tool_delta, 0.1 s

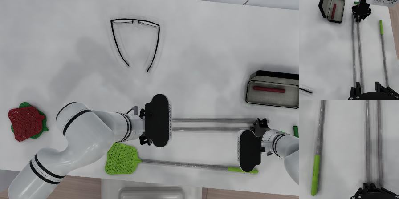R 300 849 -139, 0 100 0, 0 0 100, 8. L -7 730 -111, 34 93 -14, -1 -15 -99, 39. Camera 860, -2 100 -5, 100 2 0

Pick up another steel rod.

R500500500500500500492 L500500500500500500501
